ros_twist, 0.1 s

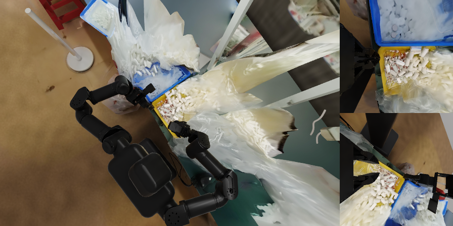R 306 116 149, -16 49 -86, 88 46 10, 30. L 276 321 54, 20 -44 -88, -11 -90 42, 0. Camera 212 46 1458, 10 12 -99, 77 -64 0

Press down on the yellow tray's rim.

right_twist: {linear: {x: 0.056, y: 0.246, z: -0.120}, angular: {x: 0.08, y: -0.08, z: 0.85}}
right_gripper: {position: 0.030}
left_twist: {linear: {x: 0.000, y: 0.000, z: 0.000}, angular: {x: 0.00, y: 0.00, z: 0.00}}
left_gripper: {position: 0.000}
